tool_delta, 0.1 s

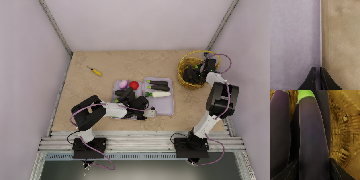R 441 878 599, 13 84 52, 97 2 -26, 37. L 76 934 350, 59 79 18, -7 27 -96, 9. Camera 954, -1 87 49, 100 1 0

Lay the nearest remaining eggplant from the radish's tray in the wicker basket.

R504499500499502498463 L495504501497498500495
